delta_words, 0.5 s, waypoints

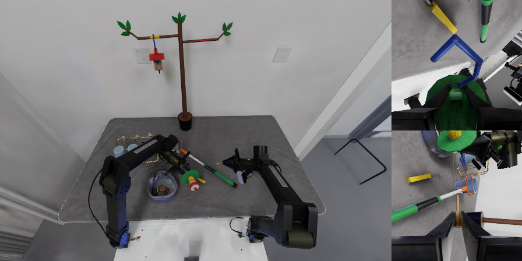R 154 694 421, -83 44 34, -29 -87 41, 9. L -33 732 379, 68 64 -36, 73 -53 43, 16. Camera 880, 0 73 68, 100 -1 0

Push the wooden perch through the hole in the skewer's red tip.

R left 79 up 35 near 113 tipaway 17 ccw 23 tipright 14 close 9 L right 0 close 16
